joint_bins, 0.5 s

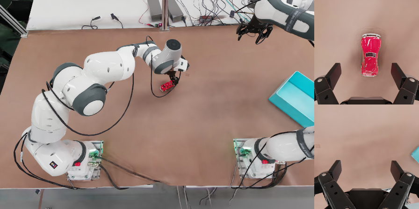R joints 10 1 1 -107 -2 106 27, 544 -431 332, -5 -5 -100, -25 -97 6, 87. L joints -42 41 -9 -87 9 129 4, 464 -20 82, 3 1 -100, -85 -52 -3, 87. Camera -61 46 1030, 34 2 -94, -2 -100 -3

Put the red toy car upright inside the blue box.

139 134 140 118 130 145 174 253 143 96 125 104 124 120 142 255
